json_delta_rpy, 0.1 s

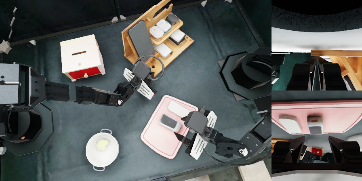R -146 -117 67, 48 52 -71, -71 70 3, 52. L 89 -81 23, 48 -77 -41, 85 53 -1, 0. Camera -181 22 665, 32 -3 -95, -22 -97 -5

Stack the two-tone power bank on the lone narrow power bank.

{"right": {"position": {"x": 0.1, "y": 0.5, "z": -3.7}, "rotation": {"roll": 0.2, "pitch": -0.3, "yaw": 0.2}, "grip": 0.96}}
